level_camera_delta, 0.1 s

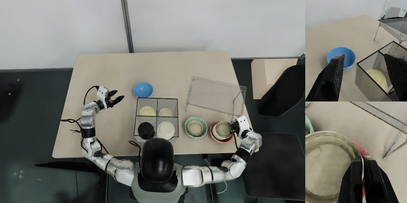R 430 960 402, -26 65 72, 94 -1 35, 4. L -176 797 509, 70 22 68, 71 -17 -68, 50. Camera 1078, -1 86 50, 100 1 0

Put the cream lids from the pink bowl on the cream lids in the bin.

R498492500500500501496 L531504494493513499499
